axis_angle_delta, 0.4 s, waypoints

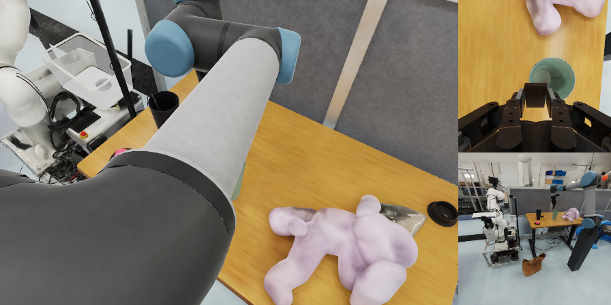R 547 265 250, -3 -24 -97, -100 -6 5, 27. Camera 164 -8 760, 49 35 -80, 57 -82 -1

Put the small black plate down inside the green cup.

position: -3.3 -3.1 -0.7; rotation: -0.91 -0.30 -0.27 11.0; gripper: 0.0
